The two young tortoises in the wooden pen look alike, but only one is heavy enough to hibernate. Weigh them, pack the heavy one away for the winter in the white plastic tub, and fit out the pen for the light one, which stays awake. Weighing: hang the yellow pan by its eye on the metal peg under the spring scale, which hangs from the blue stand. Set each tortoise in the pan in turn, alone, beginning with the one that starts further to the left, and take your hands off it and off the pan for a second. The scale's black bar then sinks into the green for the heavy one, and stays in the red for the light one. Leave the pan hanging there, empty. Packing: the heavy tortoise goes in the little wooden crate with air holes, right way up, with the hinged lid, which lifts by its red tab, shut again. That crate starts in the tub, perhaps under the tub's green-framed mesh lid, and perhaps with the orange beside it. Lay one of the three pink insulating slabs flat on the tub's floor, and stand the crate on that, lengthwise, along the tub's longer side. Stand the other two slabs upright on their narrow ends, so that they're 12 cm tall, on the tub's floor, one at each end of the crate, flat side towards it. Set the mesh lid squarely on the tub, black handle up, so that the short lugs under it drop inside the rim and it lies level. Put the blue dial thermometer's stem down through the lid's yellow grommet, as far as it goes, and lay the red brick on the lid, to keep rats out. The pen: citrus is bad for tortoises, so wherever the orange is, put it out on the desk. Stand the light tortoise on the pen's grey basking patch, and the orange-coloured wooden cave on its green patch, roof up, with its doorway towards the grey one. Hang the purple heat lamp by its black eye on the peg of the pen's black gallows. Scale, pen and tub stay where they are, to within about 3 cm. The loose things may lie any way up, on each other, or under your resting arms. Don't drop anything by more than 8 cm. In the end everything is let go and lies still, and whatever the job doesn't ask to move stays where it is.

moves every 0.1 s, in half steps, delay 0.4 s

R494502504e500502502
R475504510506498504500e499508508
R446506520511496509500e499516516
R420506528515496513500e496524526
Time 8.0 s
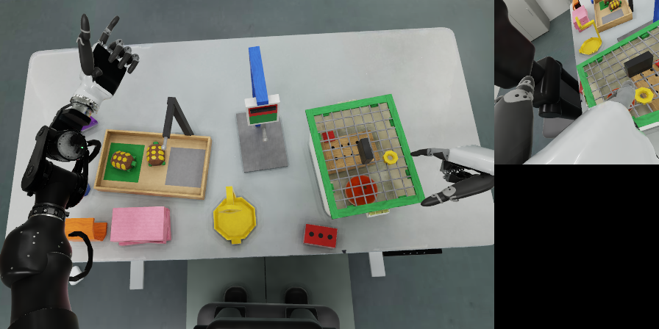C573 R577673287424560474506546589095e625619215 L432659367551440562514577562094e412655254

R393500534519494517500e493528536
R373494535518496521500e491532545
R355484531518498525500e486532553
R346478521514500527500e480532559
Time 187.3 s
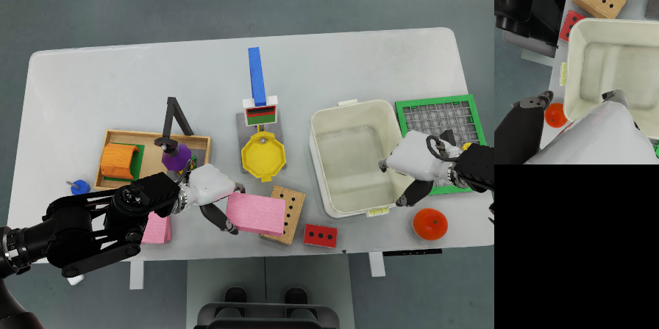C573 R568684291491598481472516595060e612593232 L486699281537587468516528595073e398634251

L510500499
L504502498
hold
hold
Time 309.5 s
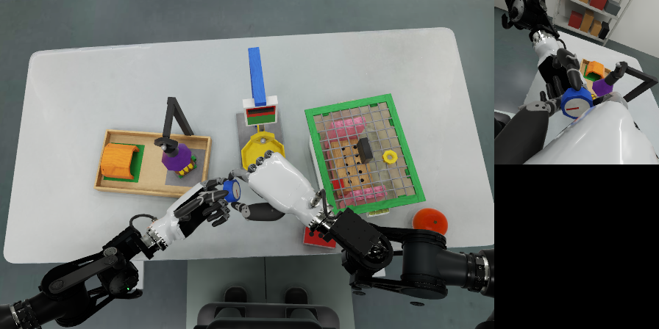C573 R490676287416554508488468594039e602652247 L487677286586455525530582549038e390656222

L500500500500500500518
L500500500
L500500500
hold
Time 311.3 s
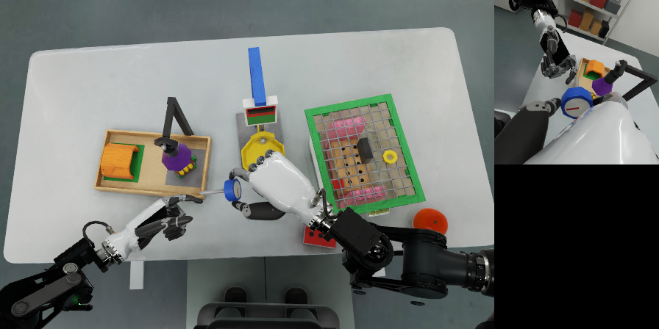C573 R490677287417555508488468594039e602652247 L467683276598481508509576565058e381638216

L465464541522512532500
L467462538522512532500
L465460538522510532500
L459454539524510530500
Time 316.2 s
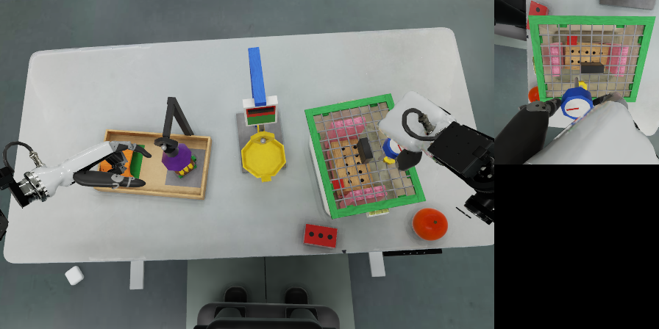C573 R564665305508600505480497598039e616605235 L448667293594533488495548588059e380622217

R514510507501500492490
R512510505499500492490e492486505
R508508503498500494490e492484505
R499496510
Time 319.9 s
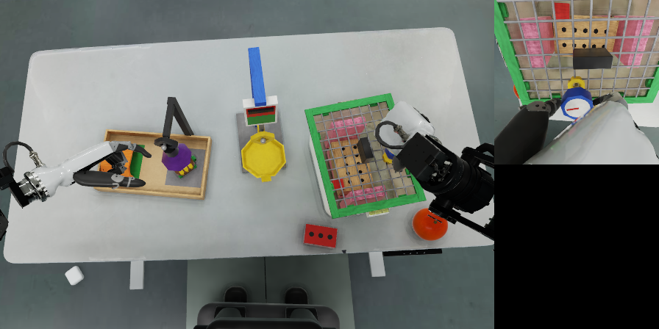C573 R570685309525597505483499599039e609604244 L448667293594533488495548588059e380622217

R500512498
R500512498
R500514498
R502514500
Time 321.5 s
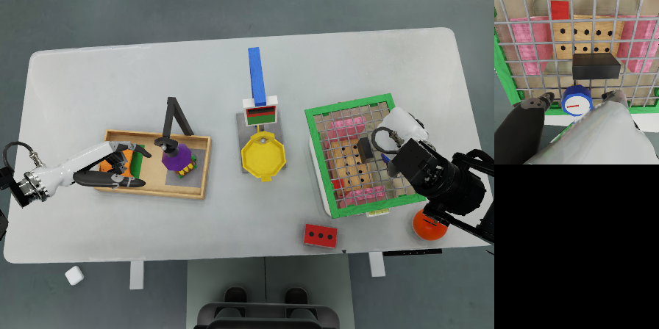C573 R570690309525597505483500599059e609607246 L448667293594533488495548588059e380622217

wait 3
R494478500
R488456499
R504446502
R524448504500498498500
R522466504
R510484505
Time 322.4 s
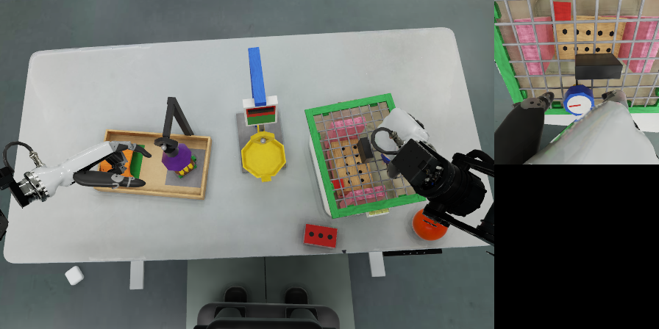C573 R569687309525597504483500599059e609606245 L448667293594533488495548588059e380622217

hold
hold
hold
R522498504e507496488
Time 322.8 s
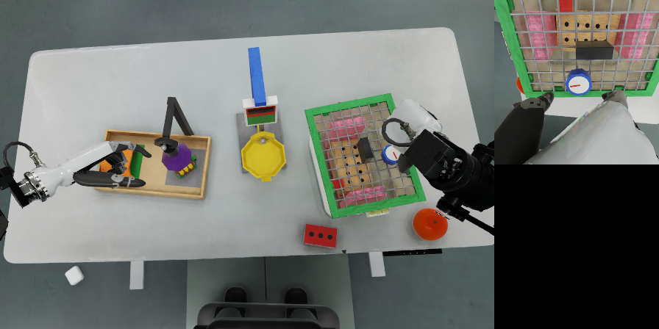C573 R572681309526597504483500598059e611603241 L448667293594533488495548588059e380622217

R572498507502502500500e521488461
R610496502e531484440
R596490497502502502500e526488444
R544488501e512494471
R510492505
R500496502
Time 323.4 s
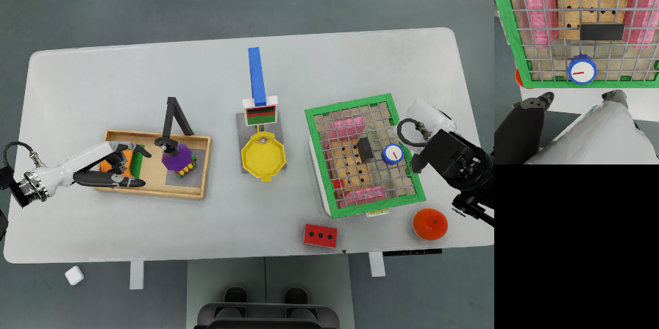C573 R584682308527596504482501598059e613601237 L448667293594533488495548588059e380622217

hold
hold
hold
hold
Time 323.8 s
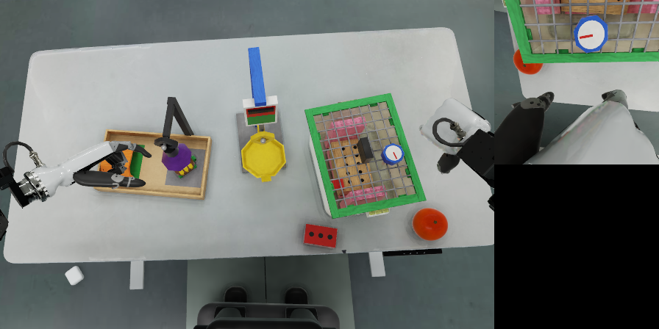C573 R590681309526597504483500598059e615600232 L448667293594533488495548588059e380622217

L521516494504502502500
L543532485508504505500
L558544478510508507500
L558544478510508507500
L560542478510508507505
L560542478510508507505
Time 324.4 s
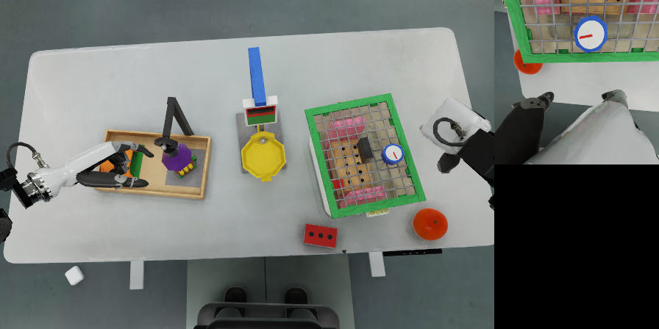C573 R590680309526597504483500598059e615600232 L451670292593535488495545589059e380623217

L562540479510508507500
L562540481510508507500
L562540481510510505500
L562542481510510505500
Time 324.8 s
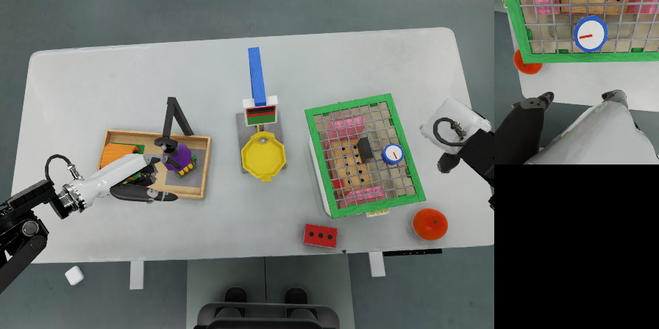C573 R590680309526597504483500598059e615600232 L463678289590542487497537593062e381629220

L562544481512510505500
L562542481512510505500
L560542480512510507500
L559542482512510507500
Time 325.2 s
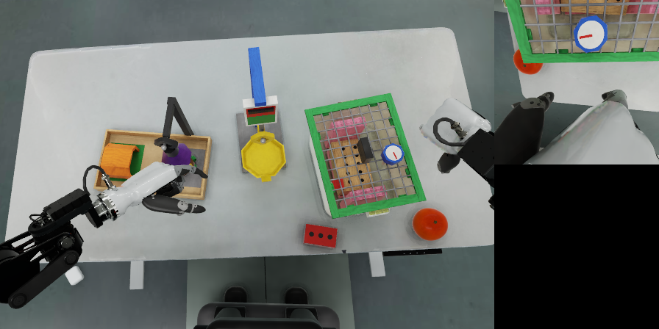C573 R590680309526597504483500598059e615600232 L474687285587548485500529596062e383637224

L561542483514510505500
L561542485514508505500
L561542483512508507500
L562542481512510507500
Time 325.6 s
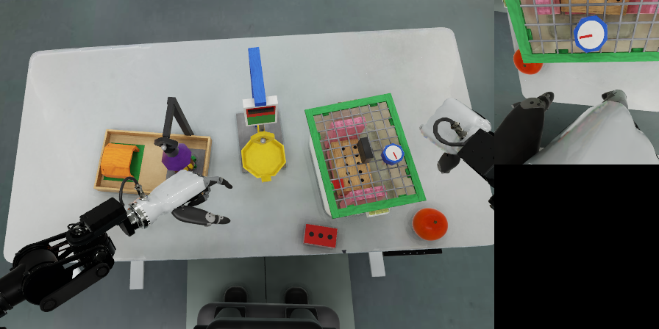C573 R590680309526597504483500598059e615600232 L485696282583554484505520598062e387646229

L561540483514510507500
L561540485514508507500
L563538483512508507500
L563538483512508507500
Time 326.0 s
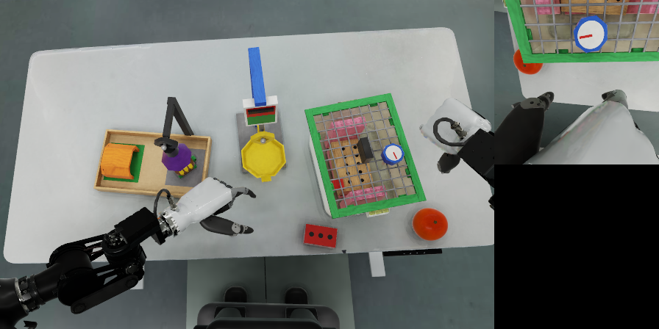C573 R590680309526597504483500598059e615600232 L497705279579560485510511599062e394655233

L541520489508504505500
L535518491506504502500
L537524493506504504500
L539526491506504504500
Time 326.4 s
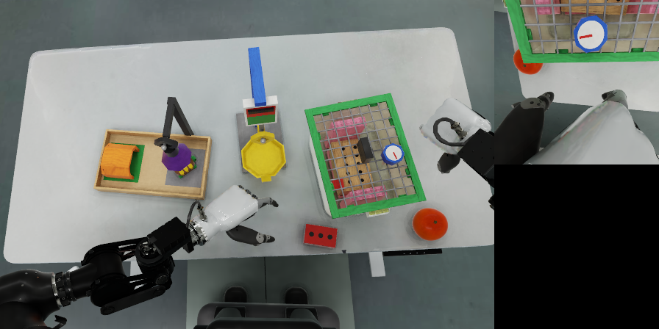C573 R590680309526597504483500598059e615600232 L508714276574566488515502599062e402663237

L525514494
L518512495
L518514497504502502500
L518516495
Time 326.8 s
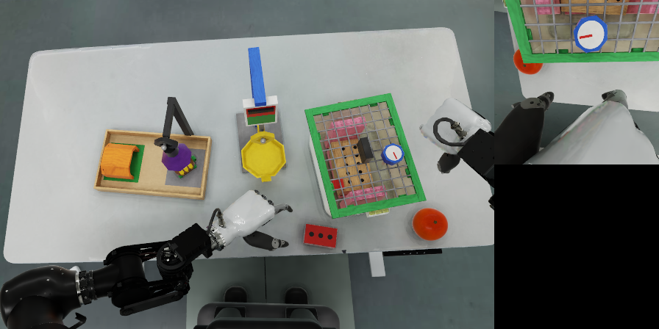C573 R590680309526597504483500598059e615600232 L515718275572569489517499599062e408667239

L516512495
L514510495502502502500
L512510495
L512510497
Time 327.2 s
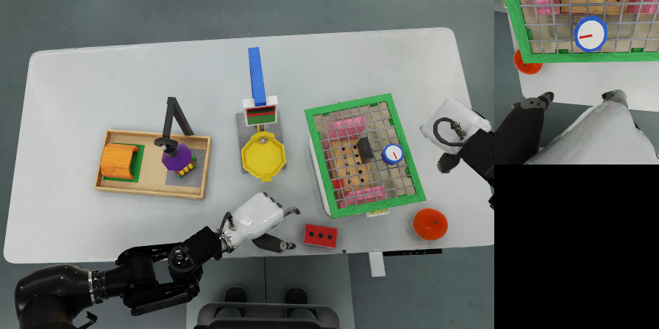C573 R590680309526597504483500598059e615600232 L518720274571569489518497598062e412670239

L512510497502502502500
L508506497
L504502498
hold
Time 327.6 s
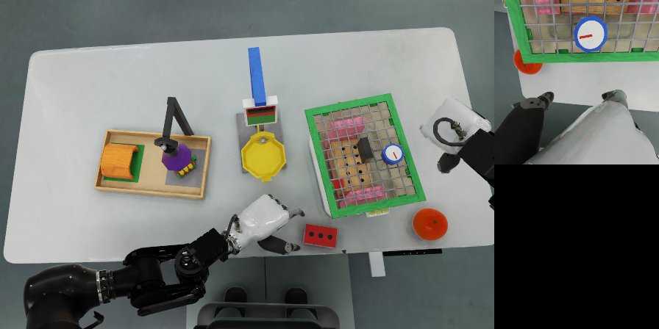C573 R590680309526597504483500598059e615600232 L520722274570570489518497598063e414671240

hold
hold
hold
L512510497
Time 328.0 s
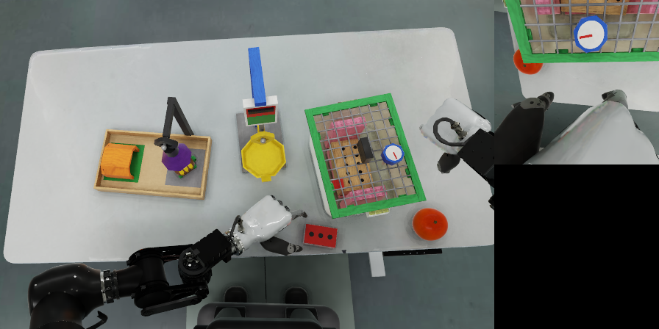C573 R590680309526597504483500598060e615600232 L521723273570571489519496598063e416672240

L520518496
L523518494
L517514493
L515512493
L512512495
L512510495
L510510497
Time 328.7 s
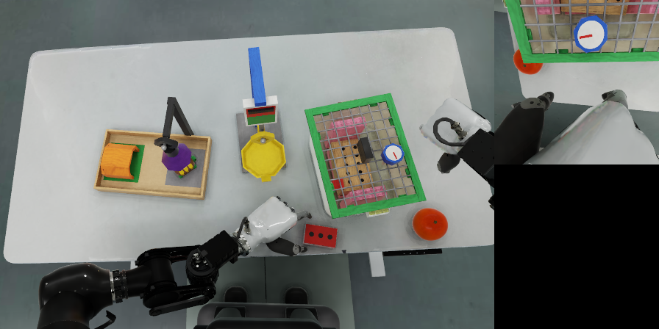C573 R590680309526597504483500598060e615600232 L525726273570571490519496598063e420673240

L510510497
L508508497
L504504496500500498465
L502502496500500498465
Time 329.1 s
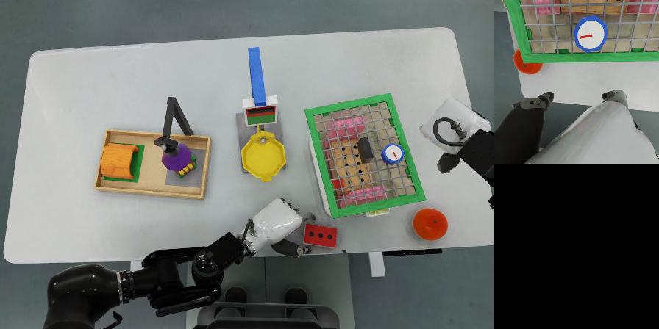C573 R590680309526597504483500598060e615600232 L527728272570571489519496598063e422675240

L500502496500500500484
L500502496500500500490
L498502498498500500490
L498502498498500500490
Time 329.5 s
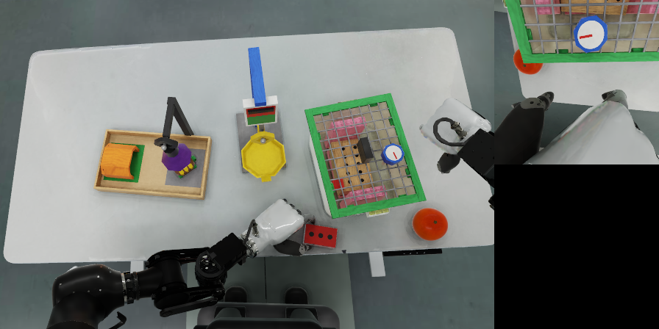C573 R590680309526597504483500598060e615600232 L528729272570570490519495598042e423675240

hold
hold
hold
hold
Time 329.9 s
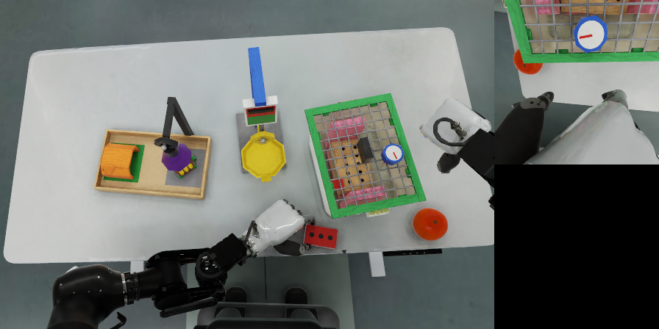C573 R590680309526597504483500598060e615600232 L528729272570570489519495598042e423675240

L496474496
L494448494498504500490
L495412492498510496490
L493396491500512494490
L495384492498514494490
L498382494496516494490
L513380515498514494490
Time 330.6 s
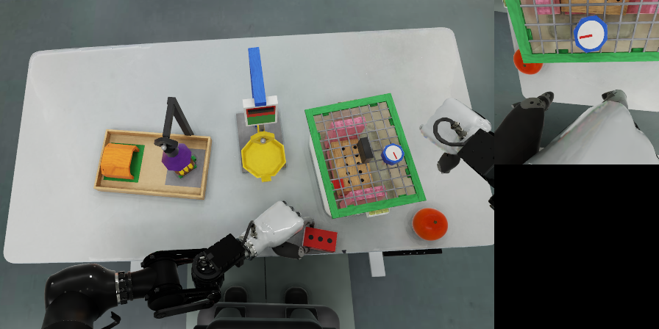C573 R590680309526597504483500598060e615600232 L527721269569570485522498597042e419672241

L526386528498512496490
L541406547504504494490
L548428556507498492490
L546454556504492494490
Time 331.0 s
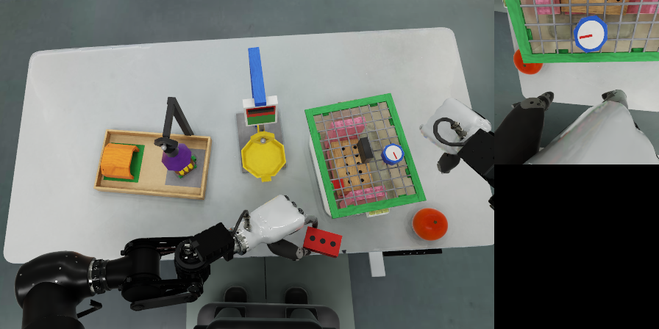C573 R590680309526597504483500598060e615600232 L526700268569568475532502595042e415664247

L544462555506488496490
L546470552504488498490
L548472550502490498490
L548484550502486502490
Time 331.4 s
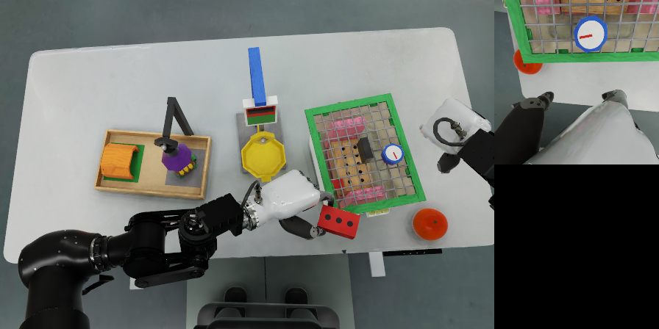C573 R590680309526597504483500598060e615600232 L533686279571566477531499595042e421660255

L545494547504484504490
L532494524502492502490
L517510513504492502490e521488510
L509524511504490502490e514492507
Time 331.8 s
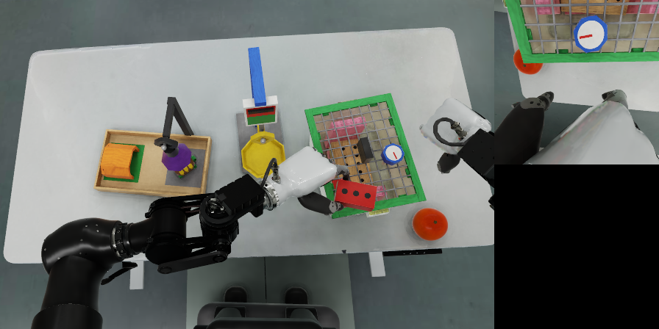C573 R590680309526597504483500598060e615600232 L541684290572568486521498598042e430658259

L508528507504492502490
L508518505504494500490
L506516500
L506514498
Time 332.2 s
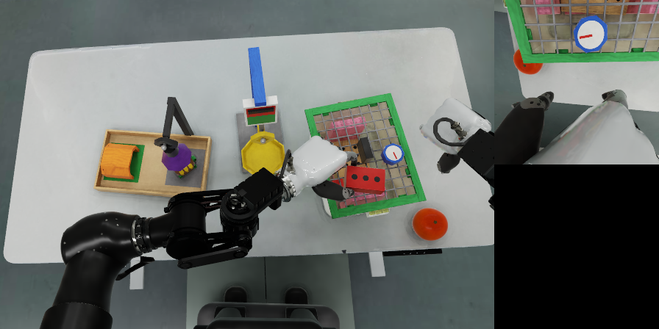C573 R590680309526597504483500598060e615600232 L545687294571570493513497599042e436658260

L504512498
L504510496e502494504
L504510496e504492506
L504508500
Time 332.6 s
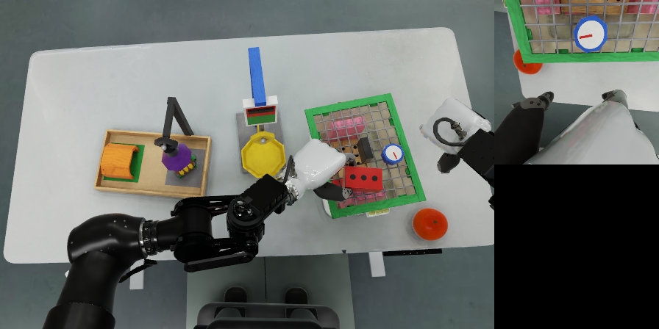C573 R590680309526597504483500598060e615600232 L545691295571571496510496599042e438658260

L504504502
L504500500502502500531
L502500498502502500531
L502498498500500500519
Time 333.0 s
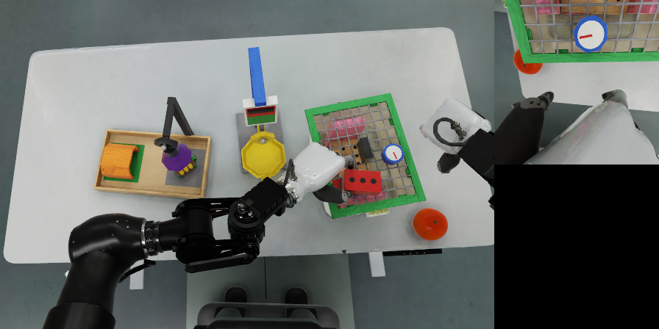C573 R590680309526597504483500598060e615600232 L545694295571570496510496599042e438658260

L504496500
L504496498
L504496498
hold
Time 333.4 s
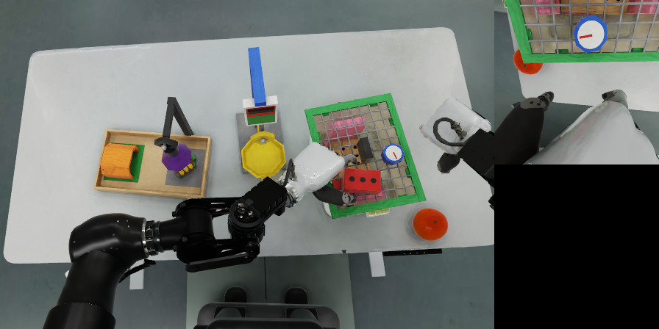C573 R590680309526597504483500598060e615600232 L545695295571571496510496599066e438658260

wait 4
L478478502502502500500
L456458503
L434450503504504498500
L424452496504508498500
L422462494504508500500
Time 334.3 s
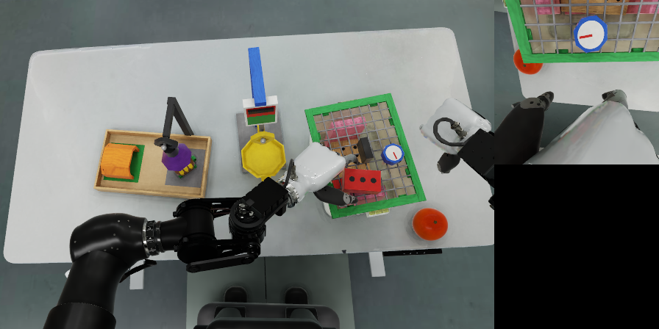C573 R590680309526597504483500598060e615600232 L545693294571570495512496599066e435657260

L428470495504506502500
L430478491504506504500
L429480489504504506500
L425484488502502506500
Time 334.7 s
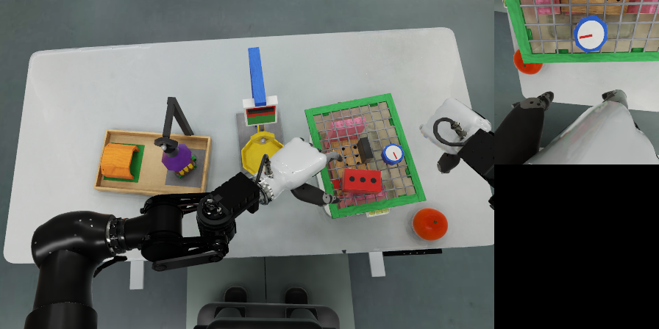C573 R590680309526597504483500598060e615600232 L532683293572569493516493598066e423652260

L425486490500500506500
L424490496500500506500
L424490498500500506500
L421492504500496506500
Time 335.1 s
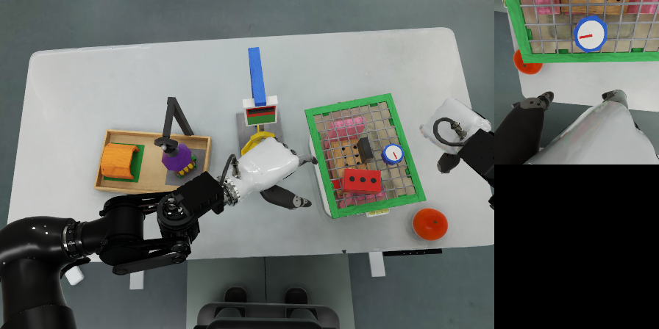C573 R590680309526597504483500598060e615600232 L519678290569572491521492597066e410646256

L423492508500496504500
L423494510500496504500
L423494512500496504500
L423494514500496504500
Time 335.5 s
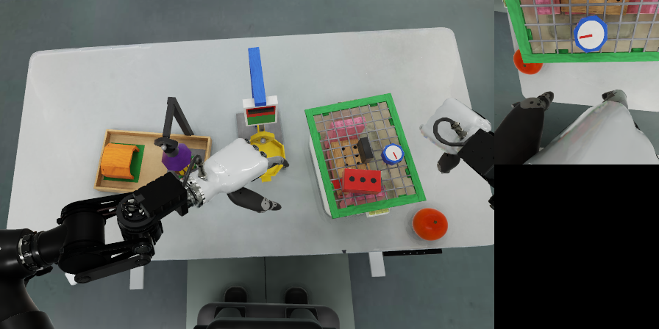C573 R590680309526597504483500598060e615600232 L504675289567574491521493597066e398640249

L423494516502494504500
L422494518502492506500
L423494516500494506500
L423496514500494506500
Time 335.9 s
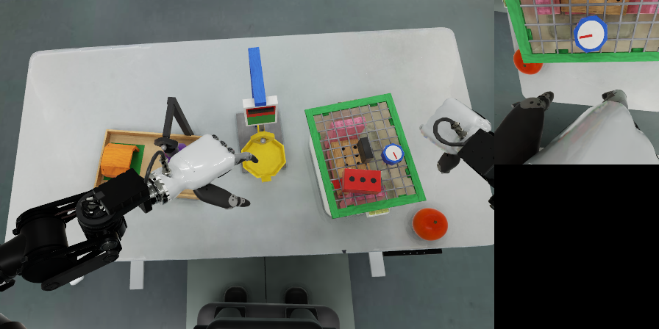C573 R590680309526597504483500598060e615600232 L490672291566575492521493598066e390633240

L421498514502494506500
L421498512502494506500
L421498514503492508500
L421500510503492508500
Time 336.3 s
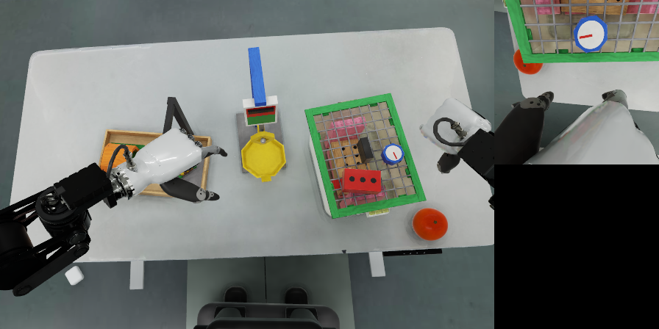C573 R590680309526597504483500598060e615600232 L476671293564577494518492598066e384627232

L421500508501494508500
L425502506499494508500
L437500505499494508500
L450502502499496508500
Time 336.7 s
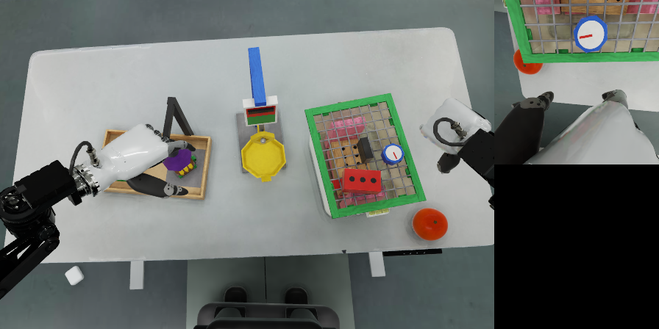C573 R590680309526597504483500598060e615600232 L462670295561579498515491598066e381621224

L470502502
L474502502
L474502500500498502500
L472504500
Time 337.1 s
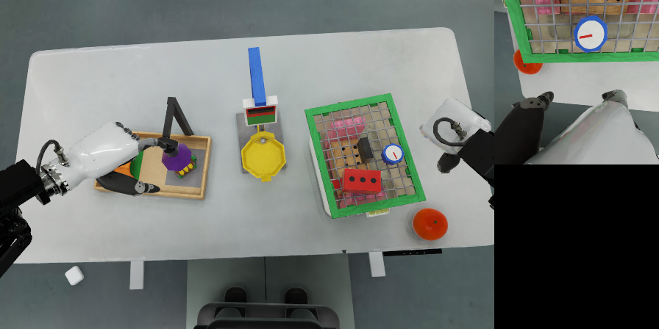C573 R590680309526597504483500598060e615600232 L450669296557582500513491599066e380617219

L476504498498498504500
L478506500
L480502501
L480502501500498502500
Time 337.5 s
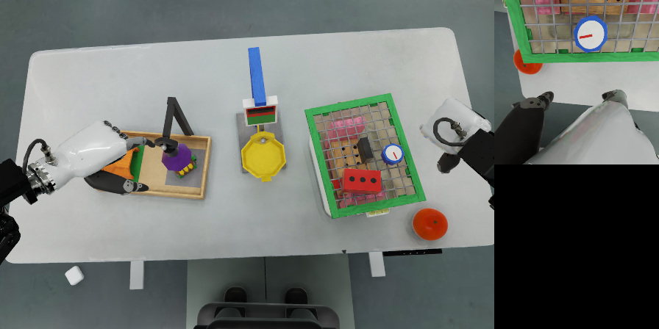C573 R590680309526597504483500598060e615600232 L446669297556583501512491599066e380616217

L480504501
L486504499
L492504497
L496506498
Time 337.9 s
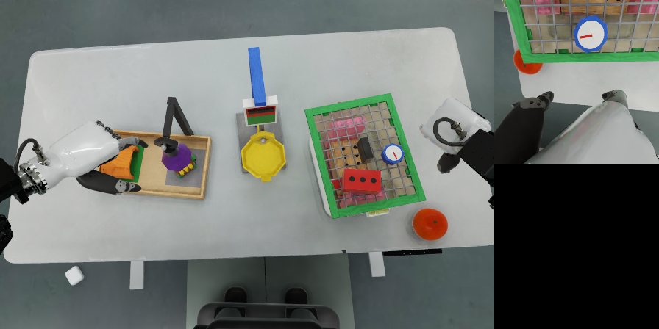C573 R590680309526597504483500598060e615600232 L442668297555583501512491599066e380615216

L496506498
L496506498
L496504498
hold
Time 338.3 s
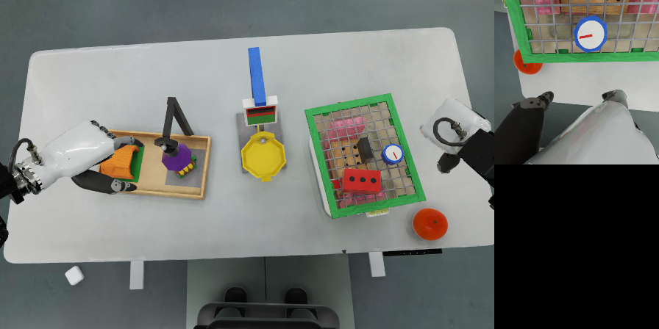C573 R590680309526597504483500598060e615600232 L441668297555583501511491599066e380614215

hold
hold
hold
hold
hold
